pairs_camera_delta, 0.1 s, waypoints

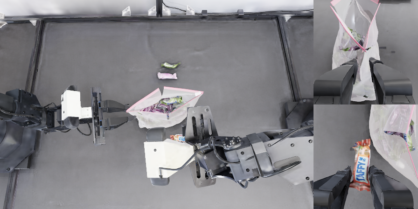R 69 79 517, -21 1 98, -9 -100 -1, 19. L -68 23 598, 97 -8 21, 14 95 -29, 12. Camera 680, -2 -30 -95

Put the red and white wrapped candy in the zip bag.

R: position x=-41 y=-87 z=-1 rotation rx=-4.5 ry=+9.1 rz=-6.1 grip=-19 | L: position x=+0 y=-1 z=+1 grip=-12
